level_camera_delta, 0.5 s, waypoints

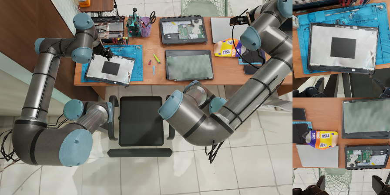R 462 693 586, 2 87 50, -100 3 -1, 87. L -258 881 496, 0 100 0, 99 0 -12, 87. Camera 1136, 0 96 29, 100 0 0

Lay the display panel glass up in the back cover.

R500500500500500500501 L481504469499509500501
